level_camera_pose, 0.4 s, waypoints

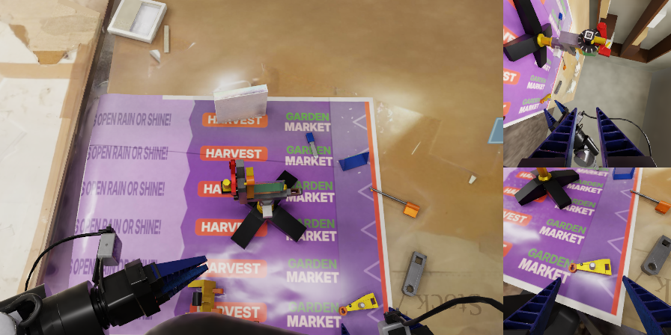R 219 824 -3, -22 69 69, 95 0 30, 95. L -79 653 79, 87 16 46, 3 -96 27, 32. Camera 862, 0 94 34, 100 0 0
R555706249478569569595500530095 L480663270587516546503404527032

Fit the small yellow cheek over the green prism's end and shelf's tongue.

R553712254477568570595501531095
